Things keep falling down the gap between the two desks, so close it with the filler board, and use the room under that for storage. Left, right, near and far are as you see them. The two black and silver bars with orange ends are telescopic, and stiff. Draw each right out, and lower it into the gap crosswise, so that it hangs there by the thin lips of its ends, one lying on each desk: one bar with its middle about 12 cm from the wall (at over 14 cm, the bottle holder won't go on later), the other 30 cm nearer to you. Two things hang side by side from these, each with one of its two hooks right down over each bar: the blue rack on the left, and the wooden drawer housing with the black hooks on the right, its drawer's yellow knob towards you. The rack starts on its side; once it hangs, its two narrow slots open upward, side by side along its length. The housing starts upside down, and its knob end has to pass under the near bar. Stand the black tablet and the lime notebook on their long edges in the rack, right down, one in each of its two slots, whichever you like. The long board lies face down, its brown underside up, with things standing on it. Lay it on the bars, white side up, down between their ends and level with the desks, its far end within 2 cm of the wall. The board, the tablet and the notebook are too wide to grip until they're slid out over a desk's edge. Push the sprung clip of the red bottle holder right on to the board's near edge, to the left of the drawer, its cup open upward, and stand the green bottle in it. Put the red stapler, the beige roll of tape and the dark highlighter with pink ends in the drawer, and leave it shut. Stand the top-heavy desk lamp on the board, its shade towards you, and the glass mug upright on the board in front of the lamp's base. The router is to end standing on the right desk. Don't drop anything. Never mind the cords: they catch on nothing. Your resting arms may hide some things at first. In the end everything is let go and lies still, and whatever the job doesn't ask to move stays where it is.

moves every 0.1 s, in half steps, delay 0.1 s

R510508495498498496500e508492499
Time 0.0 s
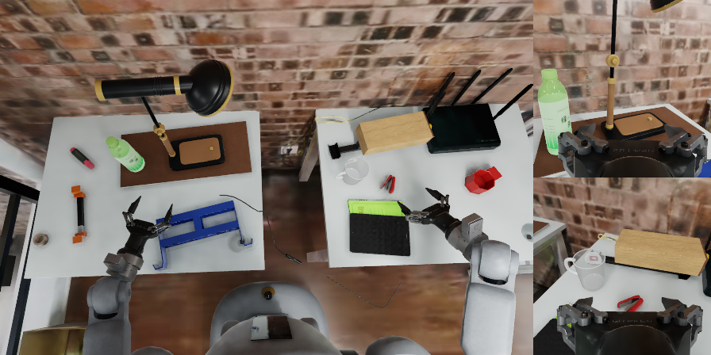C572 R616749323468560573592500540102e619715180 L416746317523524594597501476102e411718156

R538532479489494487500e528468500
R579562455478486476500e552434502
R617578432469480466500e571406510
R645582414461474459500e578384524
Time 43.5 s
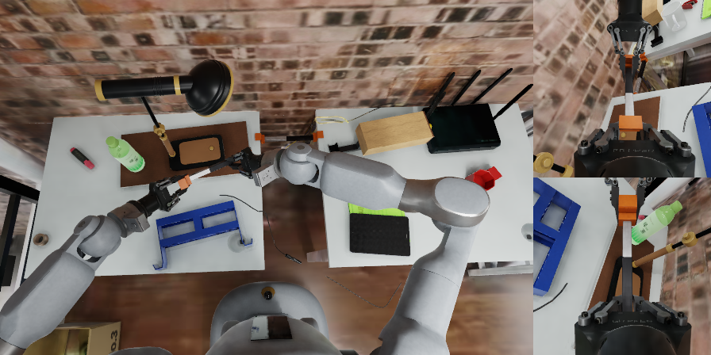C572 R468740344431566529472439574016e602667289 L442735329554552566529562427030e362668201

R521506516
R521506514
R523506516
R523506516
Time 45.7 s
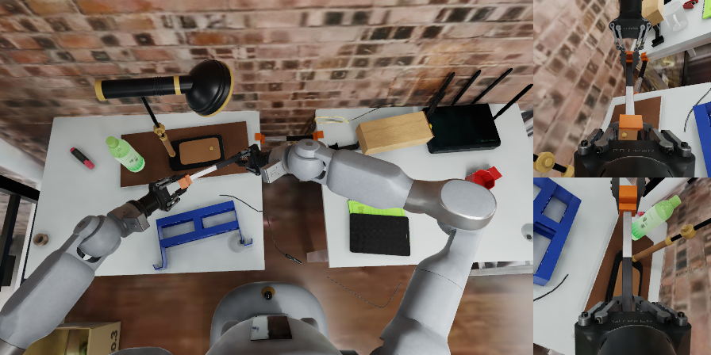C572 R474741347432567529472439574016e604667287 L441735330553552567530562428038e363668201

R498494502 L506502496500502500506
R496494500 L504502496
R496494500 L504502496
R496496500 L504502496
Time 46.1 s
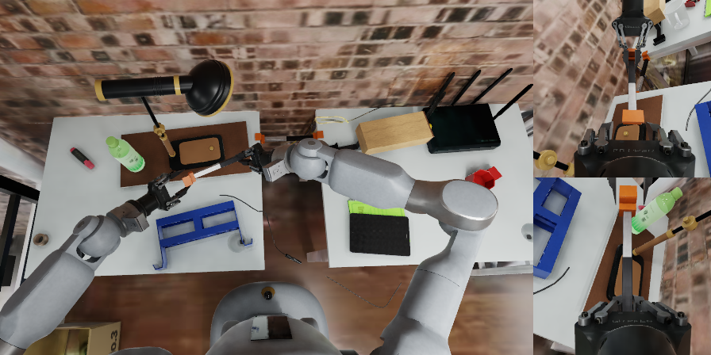C572 R476742348433568530472439575016e605666287 L441735330553552567530563428050e363669199

R498496500 L486484473
L466466451
L454450450
L456448449
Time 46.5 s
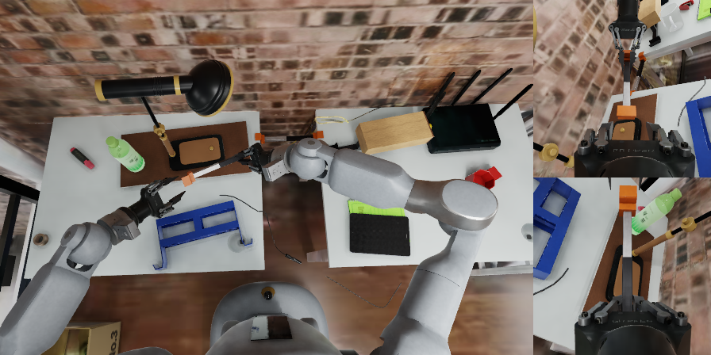C572 R475741348432567530472439574016e605666287 L436731323554553566529562427050e366677189

L476468472
L494488495
hold
hold
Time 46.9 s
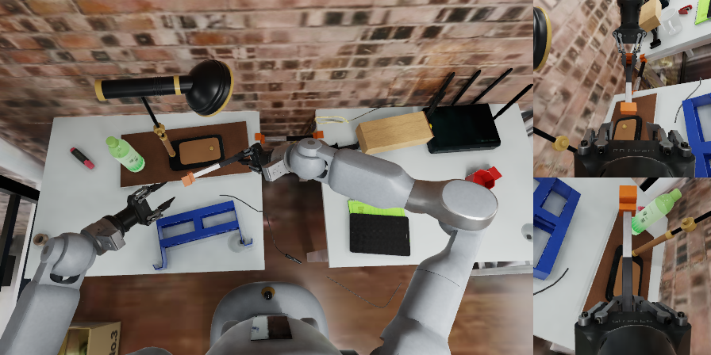C572 R475741348432567530472439574016e606666286 L432726318553552567530562428050e370683179

hold
R539534491491506493490e513500491
R635612461468522479490e548496468
R743690408439540465490e583494439
R675634428458528475490e559496455
R676618395454530476490e558494449
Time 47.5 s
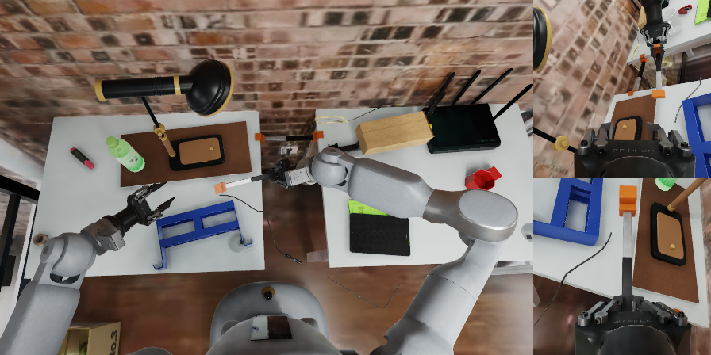C572 R505764339448583520480465591016e615665280 L432726318553552567530562428050e370683179

R690616346440538475490e565492436
R648590390458526481490e548498450
R567540430479512492490e524498474
R523514466490506497490e509496489
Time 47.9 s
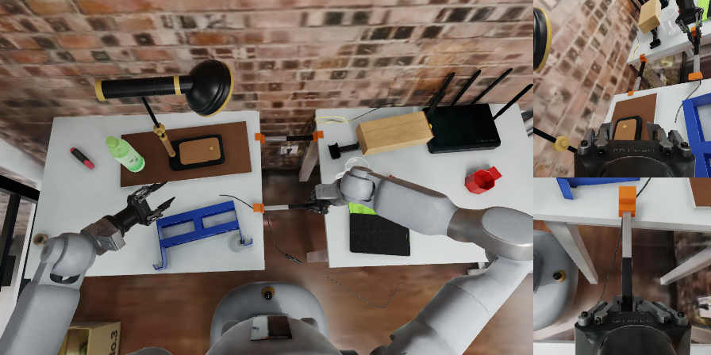C572 R534783318462593502496496600016e625665270 L432726318553552567530562428050e370683179

R518512480494502498490
R502504496
R504504498
R504504498
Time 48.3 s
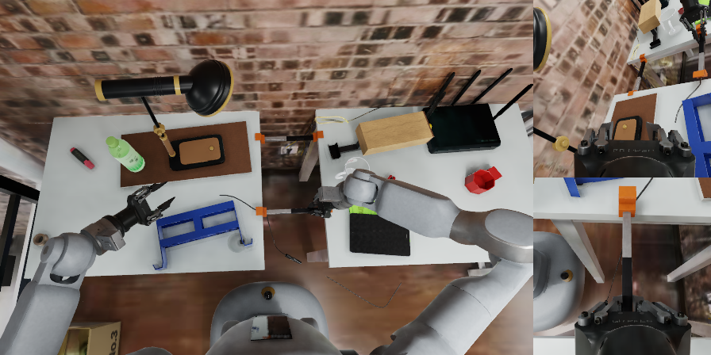C572 R536784315463593500498499600016e626664269 L432726318553552567530562428050e370683179

R504504498
R504504498
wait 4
R500498500
R502496502500502500490
R502514502
R498528502
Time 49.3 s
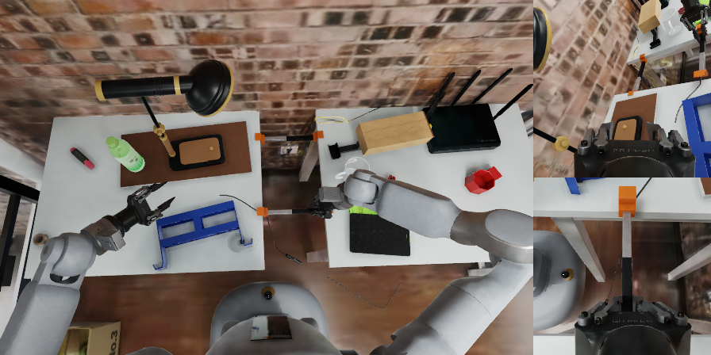C572 R537785315463593500498500600016e626665269 L432726318553552567530562428050e370683179

R498526498
R498522500
R498520502
R498518500
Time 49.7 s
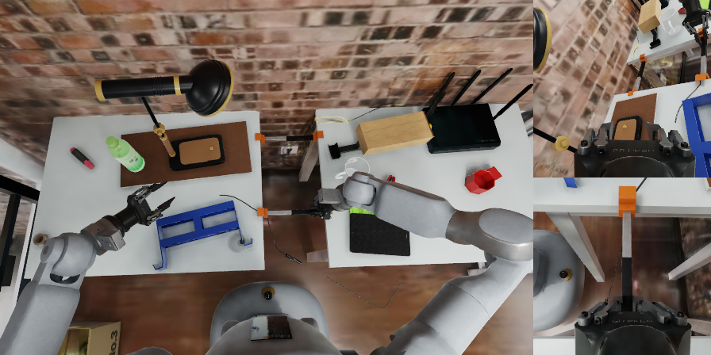C572 R537790314463593500499500600016e625667270 L432726318553552567530562428050e370683179

R498516502
R498512502
R498512502
R498514500
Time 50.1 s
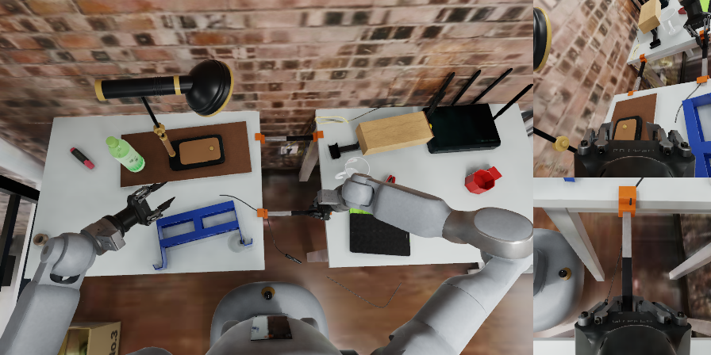C572 R537793314463593500499500600016e624668271 L432726318553552567530562428050e370683179

R498514500
R498508500e495496506
R498504502e495494506
hold
